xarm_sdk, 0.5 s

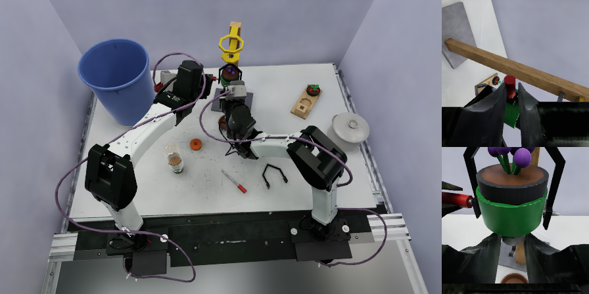R 457 -27 226, 99 3 14, 3 -100 0, 31. L 468 44 272, 87 -17 -47, 45 -11 88, 13. Camera -158 35 957, 47 -2 -88, -5 -100 0
right.set_servo_cartesian([457.4, -26.7, 226.0, -1.3, -82.1, -177.1])
right.set_gripper_position(288)
left.set_servo_cartesian([468.4, 43.8, 271.6, 117.8, -0.9, 78.6])
left.set_gripper_position(126)

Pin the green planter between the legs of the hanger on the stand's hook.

right.set_servo_cartesian([456.7, -25.9, 224.9, 2.1, -82.3, -180.4])
right.set_gripper_position(0)
left.set_servo_cartesian([468.7, 35.5, 269.5, 117.8, -1.0, 77.6])
left.set_gripper_position(0)
